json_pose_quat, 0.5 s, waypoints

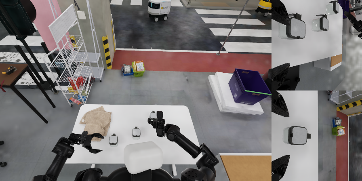R 571 -157 153, 77 1 -64, 2 -100 0, 92. L 329 276 134, 2 -87 -50, -100 -2 0, 92. Camera -63 33 1251, 66 0 -75, 2 -100 2
{"right": {"position": [0.571, -0.157, 0.153], "rotation": [0.004, -0.906, -0.007, -0.423], "gripper": 0.092}, "left": {"position": [0.329, 0.276, 0.134], "rotation": [0.349, 0.619, -0.606, 0.357], "gripper": 0.092}}

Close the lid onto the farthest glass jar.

{"done": true}
